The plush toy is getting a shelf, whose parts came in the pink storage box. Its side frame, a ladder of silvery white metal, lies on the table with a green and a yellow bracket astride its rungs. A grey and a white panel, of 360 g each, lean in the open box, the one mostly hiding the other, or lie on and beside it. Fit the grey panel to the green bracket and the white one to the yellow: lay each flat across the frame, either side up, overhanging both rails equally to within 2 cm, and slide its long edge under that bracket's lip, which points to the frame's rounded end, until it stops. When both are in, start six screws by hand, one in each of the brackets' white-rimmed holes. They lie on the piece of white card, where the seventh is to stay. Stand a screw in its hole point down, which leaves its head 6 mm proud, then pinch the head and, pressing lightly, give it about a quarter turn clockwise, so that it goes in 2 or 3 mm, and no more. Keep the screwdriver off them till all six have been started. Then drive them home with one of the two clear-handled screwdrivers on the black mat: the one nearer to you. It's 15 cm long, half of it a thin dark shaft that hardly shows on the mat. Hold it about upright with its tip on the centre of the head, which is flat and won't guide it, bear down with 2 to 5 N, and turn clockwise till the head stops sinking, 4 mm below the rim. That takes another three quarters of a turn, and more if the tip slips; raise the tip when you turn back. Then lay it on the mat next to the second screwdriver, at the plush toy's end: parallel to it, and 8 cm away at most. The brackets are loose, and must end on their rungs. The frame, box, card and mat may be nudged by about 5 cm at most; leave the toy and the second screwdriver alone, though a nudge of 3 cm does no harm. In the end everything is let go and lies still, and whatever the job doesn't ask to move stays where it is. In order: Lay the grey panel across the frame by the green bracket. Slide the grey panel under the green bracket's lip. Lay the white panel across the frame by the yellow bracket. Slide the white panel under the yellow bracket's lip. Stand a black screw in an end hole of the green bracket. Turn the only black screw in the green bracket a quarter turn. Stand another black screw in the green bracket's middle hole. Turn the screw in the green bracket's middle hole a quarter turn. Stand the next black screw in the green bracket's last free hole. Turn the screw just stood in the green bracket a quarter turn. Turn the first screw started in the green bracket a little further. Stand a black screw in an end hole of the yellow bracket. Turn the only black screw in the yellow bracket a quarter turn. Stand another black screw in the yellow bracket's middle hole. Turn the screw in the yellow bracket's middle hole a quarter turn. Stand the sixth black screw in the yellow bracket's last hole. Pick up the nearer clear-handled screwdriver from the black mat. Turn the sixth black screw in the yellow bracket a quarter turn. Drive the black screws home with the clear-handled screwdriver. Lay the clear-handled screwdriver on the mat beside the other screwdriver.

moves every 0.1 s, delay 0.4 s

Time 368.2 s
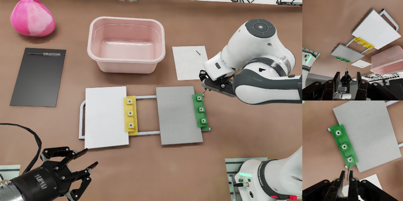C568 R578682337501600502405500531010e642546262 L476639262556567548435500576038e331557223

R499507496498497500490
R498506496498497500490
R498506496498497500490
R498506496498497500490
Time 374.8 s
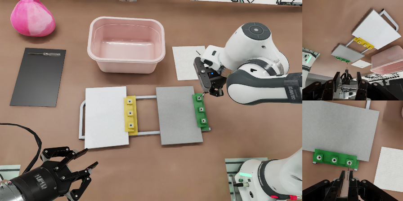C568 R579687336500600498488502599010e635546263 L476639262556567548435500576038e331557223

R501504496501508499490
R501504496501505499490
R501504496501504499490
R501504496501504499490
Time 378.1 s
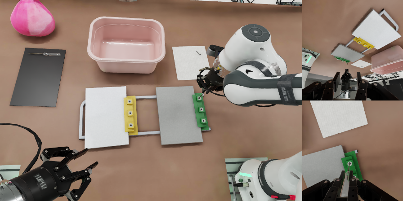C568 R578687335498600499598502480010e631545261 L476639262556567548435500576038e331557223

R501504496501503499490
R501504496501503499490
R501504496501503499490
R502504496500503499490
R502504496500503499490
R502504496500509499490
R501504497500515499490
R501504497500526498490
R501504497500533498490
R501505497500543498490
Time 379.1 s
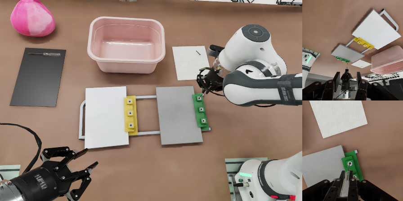C568 R578687335498600499598502478010e631545261 L476639262556567548435500576038e331557223

R501505497500550499490
R501505498500555499490
R501505498500557499490
R501505498500558499490
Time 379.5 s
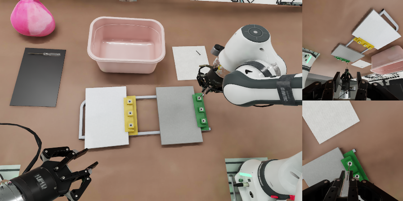C568 R577688335498600499589501455010e630545261 L476639262556567548435500576038e331557223

R501505498500558499490
R501504498500558499490
R502504498500558499490
R502504498500551499490
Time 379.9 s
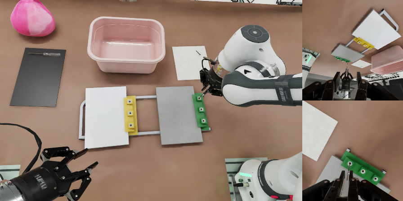C568 R577688335498600500553501415010e629545260 L476639262556567548435500576038e331557223

R502503498500544499490
R502504497500529499490
R503504497499517499490
R503504497499509499490
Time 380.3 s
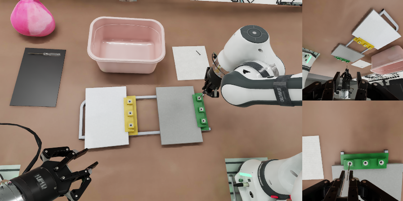C568 R577688335499600501497501400010e628545260 L476639262556567548435500576038e331557223

R503504497499505499490
R503504497500504498490
R503504497500503498490
R503504497500503498490
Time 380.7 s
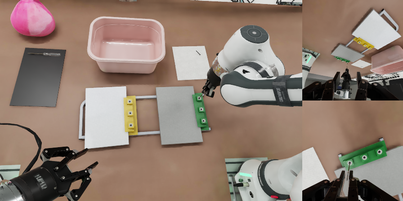C568 R576688335498600501469500405010e628545260 L476639262556567548435500576038e331557223

R503504497500503498490
R503504497500503498490
R503504497500503498490
R504504497500503498490
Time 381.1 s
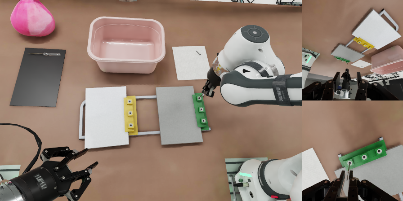C568 R576688335498600501469500405010e628545260 L476639262556567548435500576038e331557223

R504504497500503498490
R504504497500503498490
R503495498500503499490 L499495511491492495500
R502487498 L497489522482484489500
R501478499 L499482531467469481500
R500469500 L502475534457458474500
R500468500 L505473532452451472500
R500468500501503499490 L506474529450447471500
R487466498501498501490 L505477526450444473500
R473463496501493503490 L503481526450442475500
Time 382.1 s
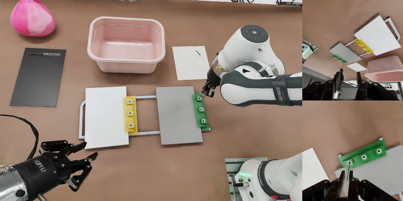C568 R576688335499600500469500405010e628545259 L475637267555571545423522560038e331557224

R449467494501480506490 L501485526450441478500
R430471491502469508490 L501488526450440479500e512493504
R419478489503457508490 L500492527450439480500
R413484489504449507490 L499495526450438481500
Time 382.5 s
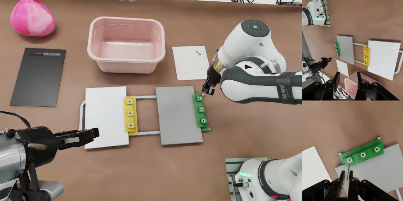C568 R573683335498600500471500404010e629545258 L476629277555576535424563483038e330557225

R410488491506443506490 L497499526450438482500
R409490493508440506490 L496502526451437483500
R408487492511438509490 L495506526451437484500
R409482490512438513490 L494508524451437484500
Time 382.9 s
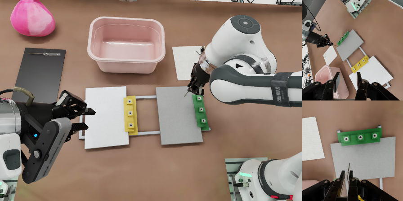C568 R554677331490599500503500400010e627545258 L475625284555578529463554424038e331557224

R415476489514443519490 L493511521450437484500
R424471488515449523490 L492513519450438484500
R449473494512466518490 L496511513465456490500
R456471493512472518490 L494514512464457490500
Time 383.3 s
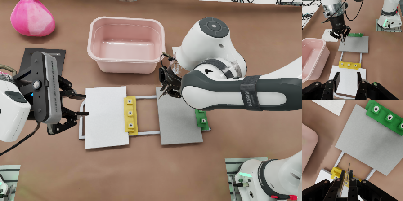C568 R527676326481598499562511422010e617547263 L471624291555580524529508405038e333556221

R455468491512474520490 L493517511459452488500
R452465489513475523490 L490521512452445486500
R451465489513478523490 L487524515449442485500
R453467491512482520490 L487526516447442485500
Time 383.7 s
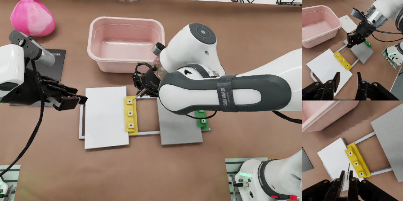C568 R506672322461592497587536465010e610549264 L468625298557580519574460446038e336556218

R453469493511485518490 L487527517446442485500e521493497
R457473496508489514490 L488528518445444486500e523491503
R460477498506493510490 L488529520445447486500
R470480501504496507490 L492529519448453488500
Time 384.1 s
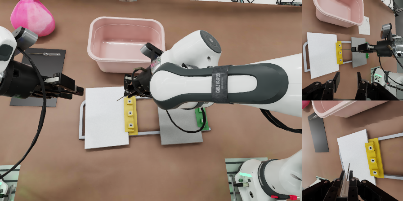C568 R494666317442581496581558491010e608549263 L463630302562577513575436518038e338556216

R478482502502498505490 L494528518451458489500
R485482502501499504490 L498527518456465491500
R488481502501499504490 L501525518460471492500
R489480502501499504490 L505521518470479494500
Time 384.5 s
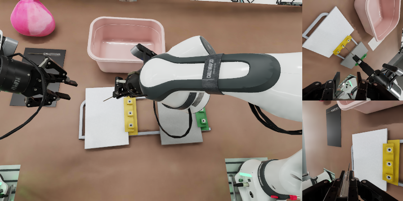C568 R486664316435576495576565502010e605550264 L459636307568572511541450576038e342555215

R490480502501499504490 L508517519477485496500
R491482501501499503490 L521522515485491498500
R495487500 L533528511490495499500
R500492499 L540533508493498500500
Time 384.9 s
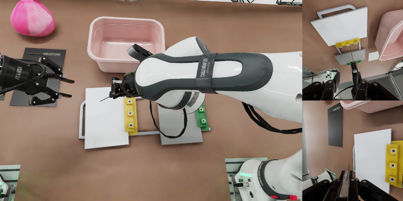C568 R483664316434575495575566503010e603551264 L456643312573568507506483598038e346552220

R503496499 L543537507496500502500
R504498499 L539535507497500503500
R504498498 L535531507498500503500
R504499497 L531528506
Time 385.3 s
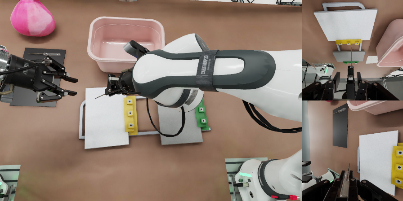C568 R480660316432573496573568504010e603551264 L459647315576565505496497600038e352549227

R504500497 L529525505
R504501497 L526523504
R504502498 L525522504
R504502498 L522520503
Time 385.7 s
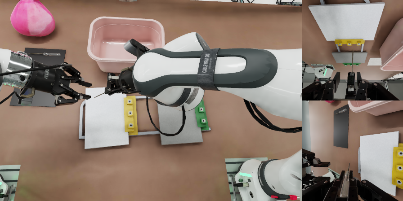C568 R480659317432573496573568504010e604551264 L467655315575566504496499600038e361547236

R503501499 L520519503
L517516503
L515514502
L513512502
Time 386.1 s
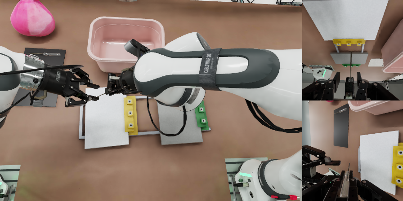C568 R481659316432573496573568504010e604550264 L473660316575566504496499600038e368546242

L511511501
L510510500
L509509500
L509509500
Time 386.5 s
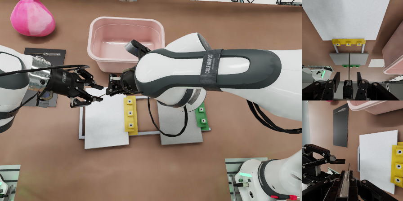C568 R481659316432573495573568504010e605550264 L475662317575566503496499600038e372547244

L509508500
L508508500
L505506501
L503504501
